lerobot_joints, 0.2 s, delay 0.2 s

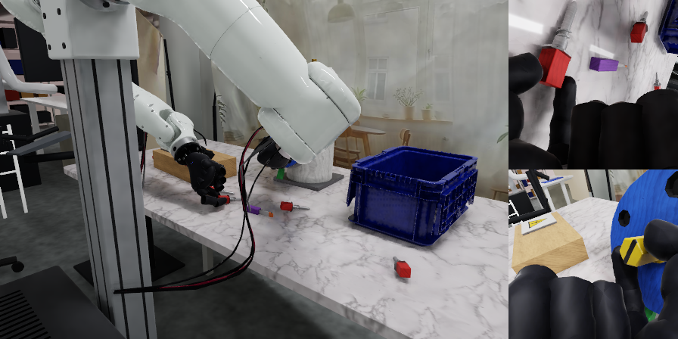R joints -64 -52 39 -88 143 26 -33, 493 -33 146, 89 44 11, 28 -72 63, 16, tips -10 -143 194, -1 -160 185, -30 -138 94, -13 -136 83, 2 -128 80. L joints 41 -45 10 -94 127 -2 34, 306 20 20, 50 -15 -85, -28 -96 0, 22, tips -31 152 184, -20 171 180, -29 139 86, -18 136 76, 1 130 70. Camera -291 -662 371, 70 65 -29, 68 -73 0
{"right_j1.pos": -63.8, "right_j2.pos": -52.5, "right_j3.pos": 39.4, "right_j4.pos": -87.6, "right_j5.pos": 142.9, "right_j6.pos": 25.6, "right_j7.pos": -33.3, "right_grip.pos": 18, "right_thumb_x.pos": -10.1, "right_thumb_y.pos": -143.3, "right_thumb_z.pos": 194.1, "right_index_x.pos": -1.3, "right_index_y.pos": -160.0, "right_index_z.pos": 185.3, "right_middle_x.pos": -29.8, "right_middle_y.pos": -137.6, "right_middle_z.pos": 94.4, "right_ring_x.pos": -13.3, "right_ring_y.pos": -136.4, "right_ring_z.pos": 82.5, "right_little_x.pos": 1.8, "right_little_y.pos": -128.4, "right_little_z.pos": 80.1, "left_j1.pos": 40.7, "left_j2.pos": -44.8, "left_j3.pos": 10.0, "left_j4.pos": -94.0, "left_j5.pos": 126.9, "left_j6.pos": -2.4, "left_j7.pos": 33.8, "left_grip.pos": 23, "left_thumb_x.pos": -31.0, "left_thumb_y.pos": 151.8, "left_thumb_z.pos": 183.9, "left_index_x.pos": -20.4, "left_index_y.pos": 170.6, "left_index_z.pos": 179.5, "left_middle_x.pos": -29.0, "left_middle_y.pos": 139.0, "left_middle_z.pos": 85.6, "left_ring_x.pos": -17.9, "left_ring_y.pos": 136.0, "left_ring_z.pos": 75.8, "left_little_x.pos": 0.9, "left_little_y.pos": 130.2, "left_little_z.pos": 69.6}

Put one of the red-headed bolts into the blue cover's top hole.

{"right_j1.pos": -63.8, "right_j2.pos": -52.5, "right_j3.pos": 39.4, "right_j4.pos": -87.6, "right_j5.pos": 142.9, "right_j6.pos": 25.6, "right_j7.pos": -33.3, "right_grip.pos": 0, "right_thumb_x.pos": -10.6, "right_thumb_y.pos": -143.7, "right_thumb_z.pos": 194.1, "right_index_x.pos": -1.4, "right_index_y.pos": -160.2, "right_index_z.pos": 185.5, "right_middle_x.pos": -29.8, "right_middle_y.pos": -137.6, "right_middle_z.pos": 94.4, "right_ring_x.pos": -13.3, "right_ring_y.pos": -136.4, "right_ring_z.pos": 82.5, "right_little_x.pos": 1.8, "right_little_y.pos": -128.4, "right_little_z.pos": 80.1, "left_j1.pos": 40.7, "left_j2.pos": -45.5, "left_j3.pos": 10.1, "left_j4.pos": -93.2, "left_j5.pos": 127.0, "left_j6.pos": -2.2, "left_j7.pos": 34.3, "left_grip.pos": 0, "left_thumb_x.pos": -27.8, "left_thumb_y.pos": 154.6, "left_thumb_z.pos": 182.4, "left_index_x.pos": -18.1, "left_index_y.pos": 166.5, "left_index_z.pos": 177.0, "left_middle_x.pos": -29.0, "left_middle_y.pos": 139.0, "left_middle_z.pos": 85.6, "left_ring_x.pos": -18.0, "left_ring_y.pos": 136.0, "left_ring_z.pos": 75.8, "left_little_x.pos": 0.9, "left_little_y.pos": 130.2, "left_little_z.pos": 69.6}
